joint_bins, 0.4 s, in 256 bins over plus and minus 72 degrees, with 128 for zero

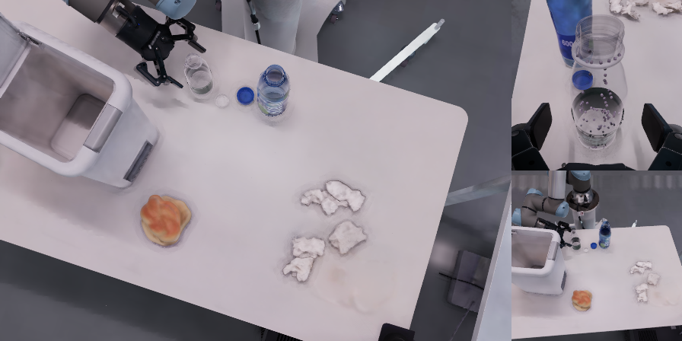R joints 98 -108 -129 -50 148 -110, 382 141 96, -27 83 -50, 95 31 0, 87. Camera 534 506 1116, -10 -11 -99, -73 68 0

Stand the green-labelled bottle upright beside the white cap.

117 136 142 92 124 110 255
